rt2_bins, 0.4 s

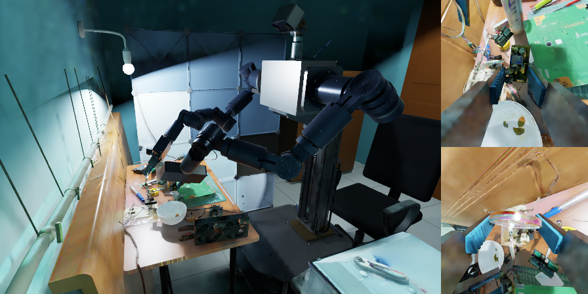R 652 -60 141, 64 37 -68, -9 -84 -54, 58. L 553 21 101, 23 -63 -74, -96 -3 -28, 31. Camera 678 926 599, -32 -88 -34, -94 34 0

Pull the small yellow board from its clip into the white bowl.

0 128 128 128 128 128 128 208 125 132 131 131 130 130 255
